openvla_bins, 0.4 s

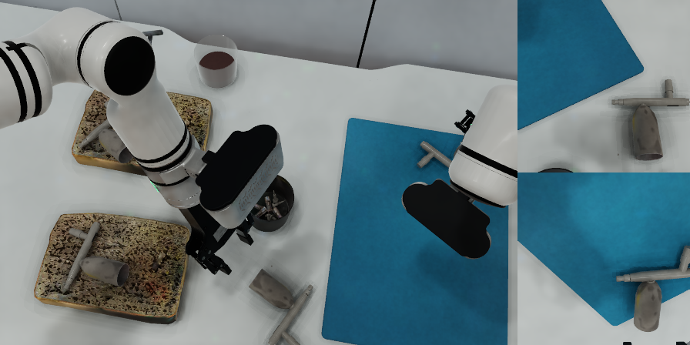R 298 -43 778, 34 -9 94, -72 -67 20, 40. L -31 95 733, 29 59 75, -58 74 -35, 41. Camera 775, 0 -43 -90

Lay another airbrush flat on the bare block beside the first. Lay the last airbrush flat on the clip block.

131 131 165 126 129 128 166 153 153 138 128 126 127 173
